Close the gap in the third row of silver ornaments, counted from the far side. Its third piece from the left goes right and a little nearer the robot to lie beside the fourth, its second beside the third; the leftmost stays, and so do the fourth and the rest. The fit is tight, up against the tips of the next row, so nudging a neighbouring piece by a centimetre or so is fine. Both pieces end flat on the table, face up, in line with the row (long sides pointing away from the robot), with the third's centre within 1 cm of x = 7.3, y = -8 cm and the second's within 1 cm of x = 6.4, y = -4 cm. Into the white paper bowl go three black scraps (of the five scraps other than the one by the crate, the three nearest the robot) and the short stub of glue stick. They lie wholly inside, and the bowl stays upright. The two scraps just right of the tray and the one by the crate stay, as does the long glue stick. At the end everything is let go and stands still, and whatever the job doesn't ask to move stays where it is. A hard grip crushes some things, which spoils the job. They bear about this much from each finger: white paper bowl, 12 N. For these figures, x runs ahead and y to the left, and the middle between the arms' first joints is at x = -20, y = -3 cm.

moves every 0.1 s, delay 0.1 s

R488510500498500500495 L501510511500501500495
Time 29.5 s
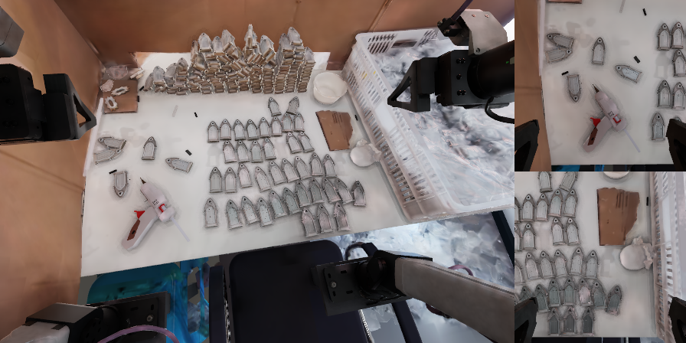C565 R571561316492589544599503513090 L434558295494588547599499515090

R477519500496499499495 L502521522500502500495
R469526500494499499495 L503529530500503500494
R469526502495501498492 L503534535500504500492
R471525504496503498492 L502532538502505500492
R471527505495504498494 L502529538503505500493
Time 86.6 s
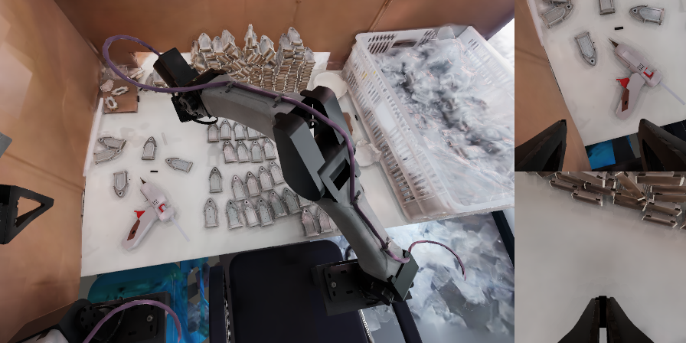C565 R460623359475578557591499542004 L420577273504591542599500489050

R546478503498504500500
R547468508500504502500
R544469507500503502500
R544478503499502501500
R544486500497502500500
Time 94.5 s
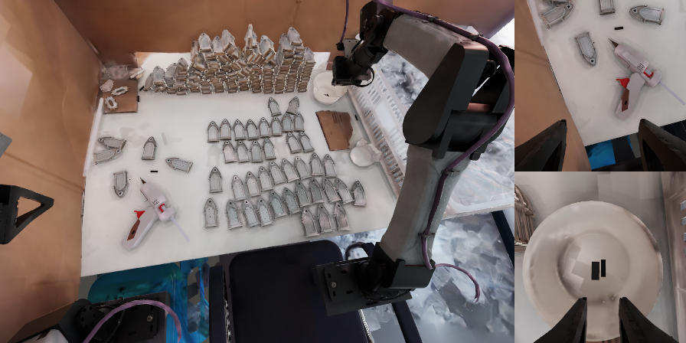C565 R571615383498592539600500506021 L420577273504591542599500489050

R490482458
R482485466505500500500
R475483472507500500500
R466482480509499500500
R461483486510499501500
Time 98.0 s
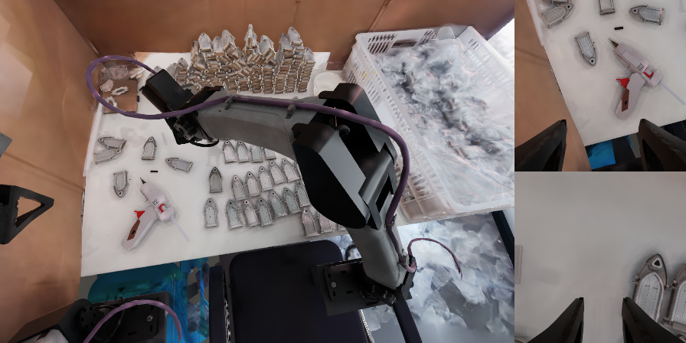C565 R458620339477581554592501539026 L420577273504591542599500489050

R468504493504502499500
R481504495503502499500
R486504496503503499500
R489504497503503498500
R487503499503503499500
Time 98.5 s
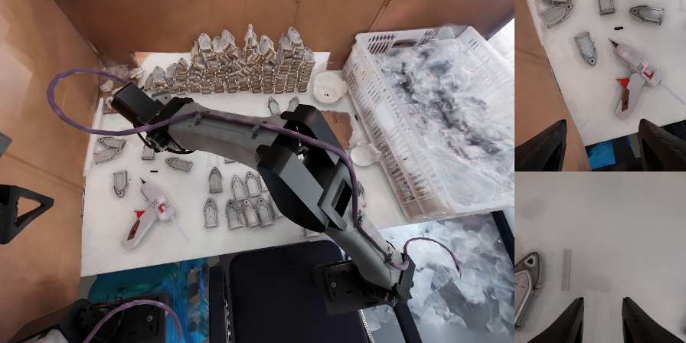C565 R448622336475580555591500541026 L420577273504591542599500489050

R488503497503502499500
R491503496502502499500
R494502498503502499500
R494501500503503499500
R495502500503503499500
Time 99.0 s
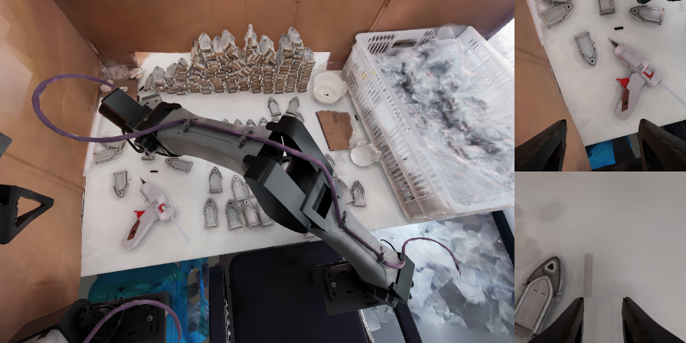C565 R442624335474579556591500542026 L420577273504591542599500489050

R494502499503503499500
R495502498502502499500
R498501499502502499500
R500500500502503499500
R502499501502503499500
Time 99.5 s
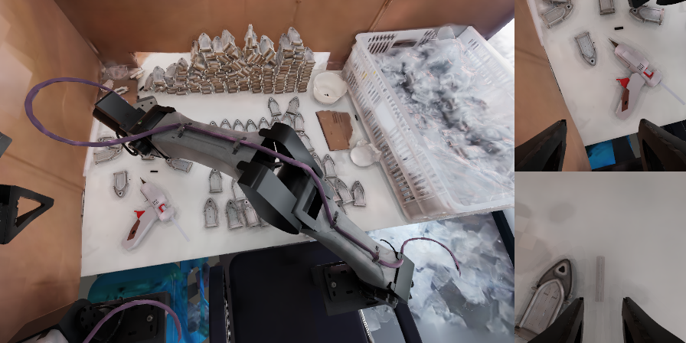C565 R439625334474579556591500542026 L420577273504591542599500489050

R502499501502503499500
R502499501502503499500
R502500501502503499500
R501500501502502500500
hold
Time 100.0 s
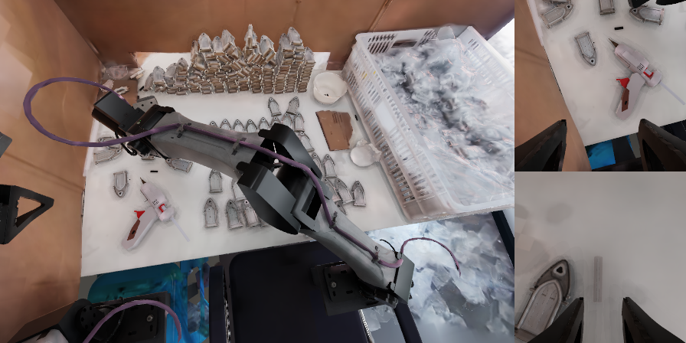C565 R440624334476578557591499541026 L420577273504591542599500489050

hold
hold
hold
hold
hold
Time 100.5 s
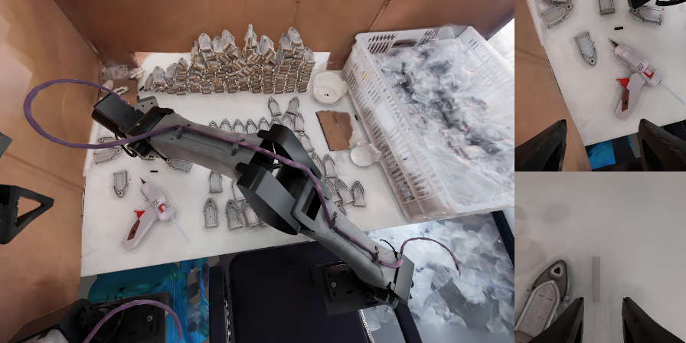C565 R440625334477578558592498540026 L420577273504591542599500489050

R499497500
R495500504500495501500
R492505508500490500500
R491509511500490500500
R490513511499492500500
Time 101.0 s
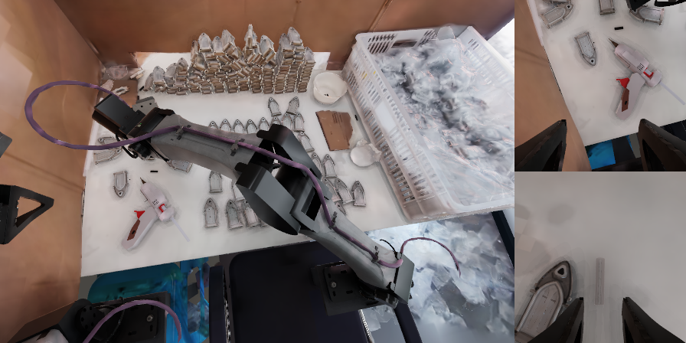C565 R438625334474578558590498543026 L420577273504591542599500489050

R493516514499495500500
R494515514499497500500
R497513510
R498513506
R499511503
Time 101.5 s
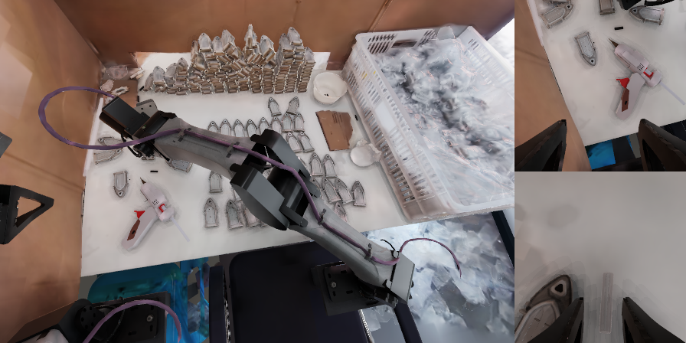C565 R436631338472578557589498546026 L420577273504591542599500489050

R499512503
R500512503
R501512502
R502511502498497499500
R502510502498498499500
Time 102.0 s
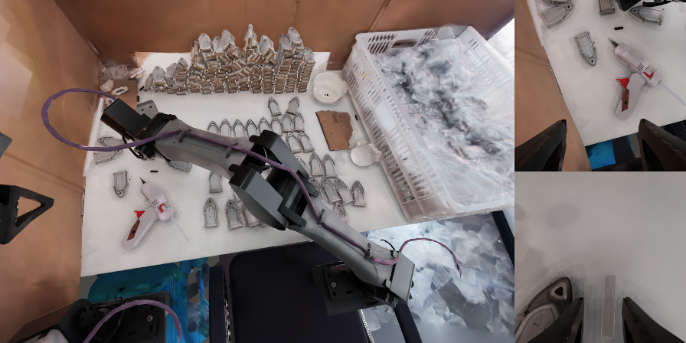C565 R435632338471577557589498546026 L420577273504591542599500489050

R502510502498498499495
R502509502499498499495
R502508502499498499492
R501506502499499500492
R501504501499499500492
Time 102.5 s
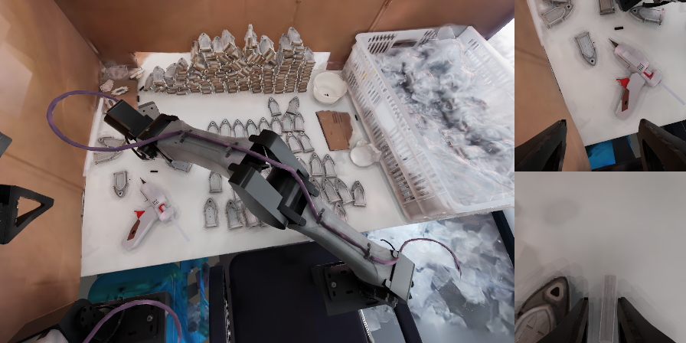C565 R436634338471577556588499548017 L420577273504591542599500489050

R501504500499500499493
R502500499499500499495
R502495499500500499495
R504487496500500498495
R506479493500500498495
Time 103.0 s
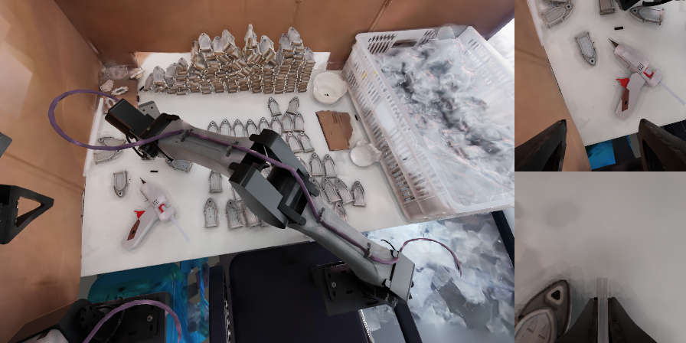C565 R435634339470577556587500548006 L420577273504591542599500489050

R508470488499500498495
R511460483499500498495
R508461486500501499506
R504461492
R497463496503501504500
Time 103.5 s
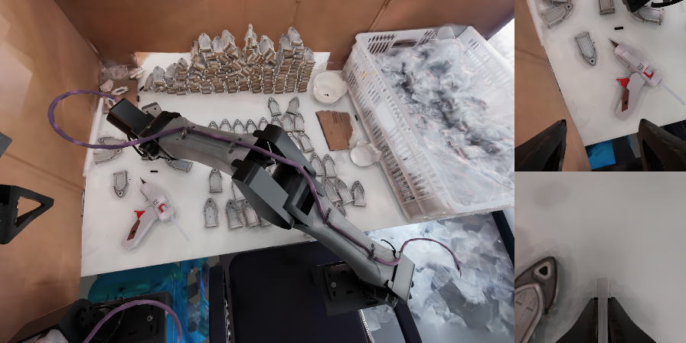C565 R439633336473580553587497549006 L420577273504591542599500489050

R497466496503501504500
R496466496503501504500
R495463497503501505500
R494463499503501505500
R496472500503501504500
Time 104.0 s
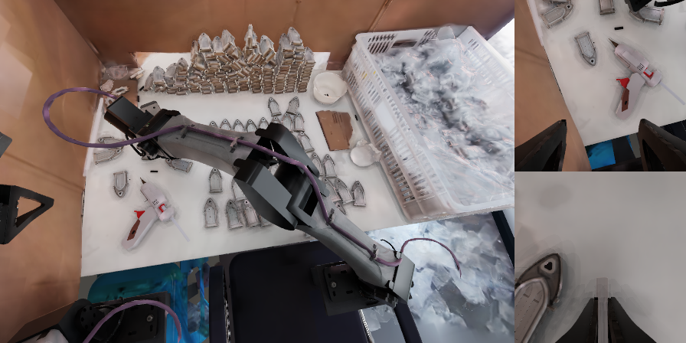C565 R439629335473580554587497549006 L420577273504591542599500489050

R499487500
hold
R501507500
R501507500
R501507500
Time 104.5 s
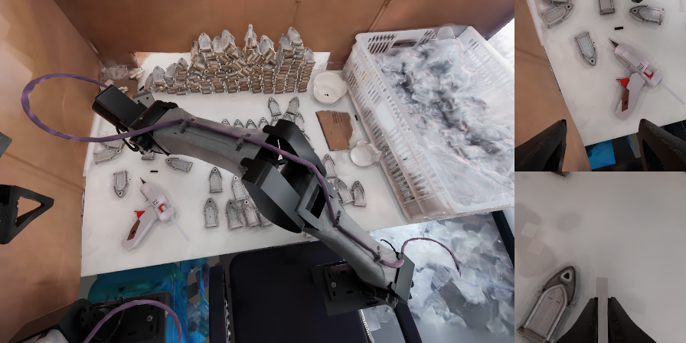C565 R438622335471577556588499548006 L420577273504591542599500489050

R500507500
R500506500
R500506500
R500506500
R500506500
R500506500
R514501503499501499500
R528496506498502499500
R539490509498503499500
R540469515500504503500
R535452521502504508500
R532451520503503509500
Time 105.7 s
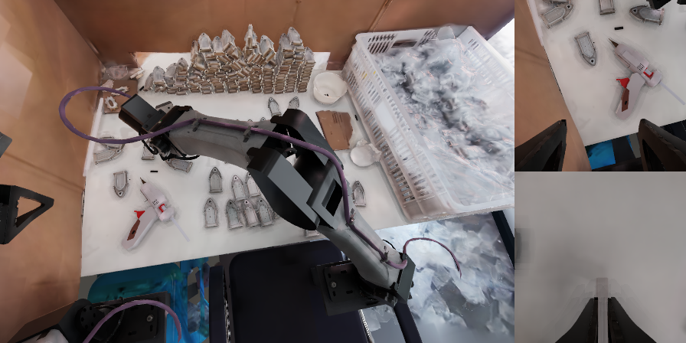C565 R454627336481583552590494543006 L420577273504591542599500489050

R533461516502502508500
R536472513500502506500
R537478512499502504500
R538478513500502504500
R538477513500502505500
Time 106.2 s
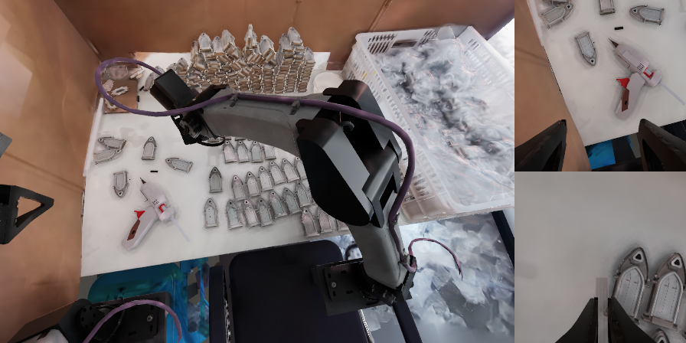C565 R468621341483583552593496537006 L420577273504591542599500489050

R537477512501501505500
R537477513501501505500
R537478512501501505500
R537479512501501504500
R538479511500501504500
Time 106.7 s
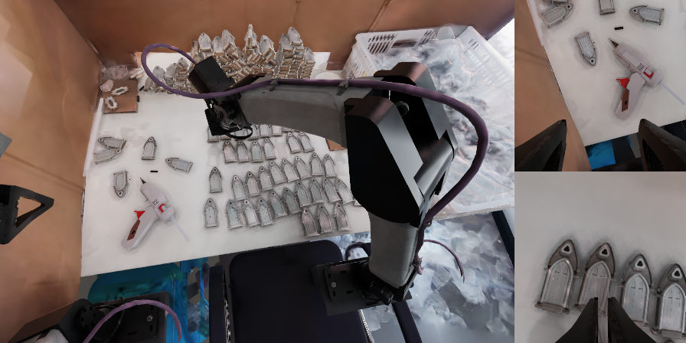C565 R486619345486585551595497531006 L420577273504591542599500489050

R539480511500501504500
R539481510500500504500
R539482510500500503500
R539483510501500503500
R538484509501500503500
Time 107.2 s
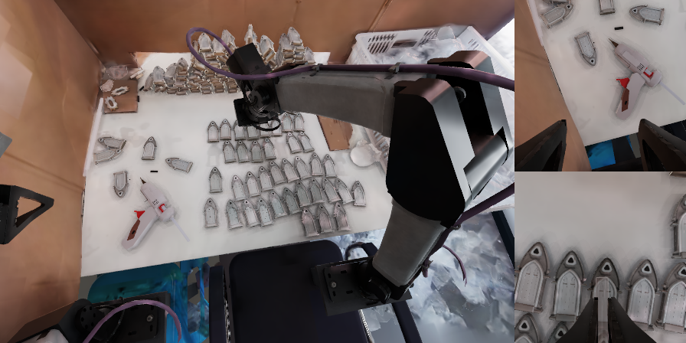C565 R503617350489587549597498525006 L420577273504591542599500489050

R539484508500500503500
R539483509500500503500
R539483508500500503500
R541485506500500502500
R541487504499500502500
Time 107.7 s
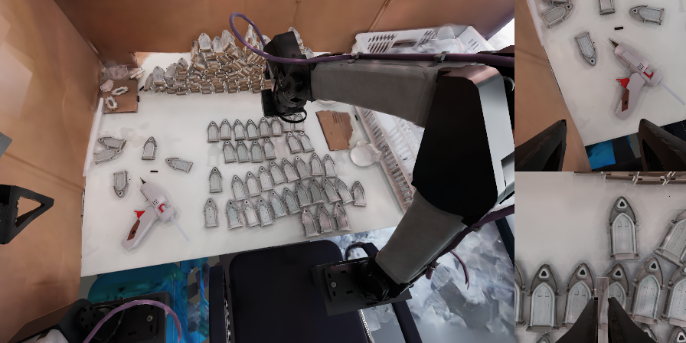C565 R520616356492587548598499519006 L420577273504591542599500489050

R540488504498500502500
R541488504498500501500
R541487503498500501500
R539485504499500501500
R539483506500500502500
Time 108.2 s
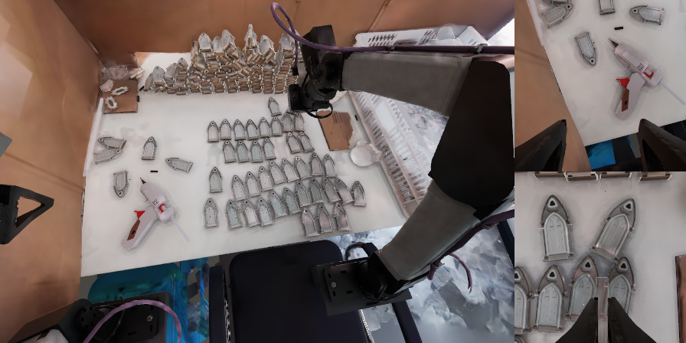C565 R539616359496589545599498513006 L420577273504591542599500489050

R539481508501499502500
R538479510501499502500
R538481512501500502500
R537484514500500502500
R536490513499500502500
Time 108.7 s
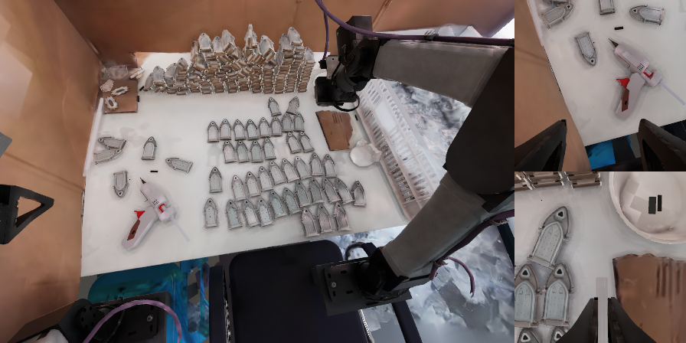C565 R556613363499590544600498507006 L420577273504591542599500489050

R532499517497499502500
R528505520496498502500
R518508526497497502500
R510507525498496502500
R504505521498496502500
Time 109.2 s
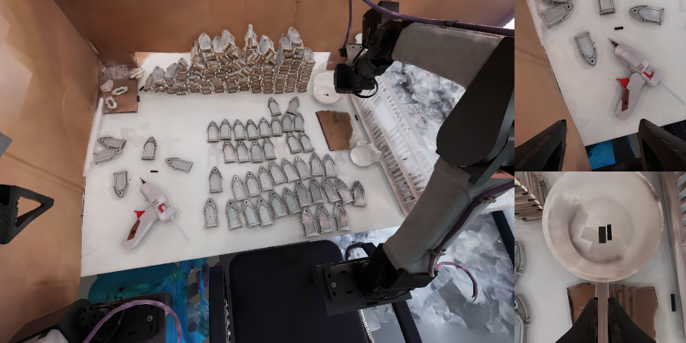C565 R570612375501590543600498503006 L420577273504591542599500489050

R501504517498496502500
R502503513498497502500
R503503510498497502500
R503503504498497502500
R503502504499498502500
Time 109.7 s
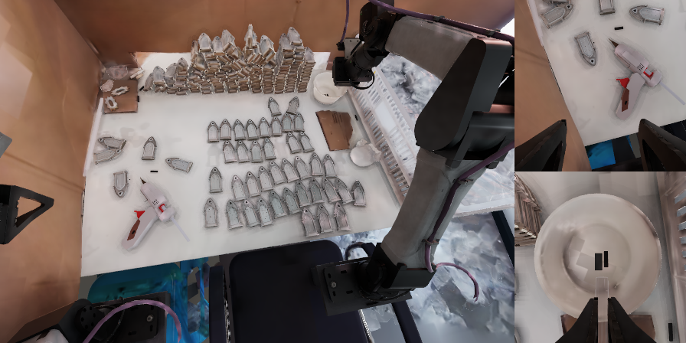C565 R570614382501590543600497504006 L420577273504591542599500489050

R502502504499498503500
R501502507500498503500
R502502508499498503500
R502503507499498502500
R502502504499498502500
